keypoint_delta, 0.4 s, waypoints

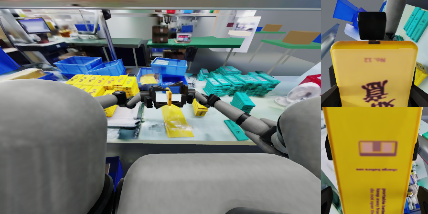R 51 306 400, -100 1 0, -1 -91 42, 89. L 39 288 355, 100 1 0, -1 91 -42, 63. Base. Camera 519, 0 71 70, 100 0 0

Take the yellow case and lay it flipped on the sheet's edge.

R498502498499448525499551477 L500499500500464518500538483 B500500500
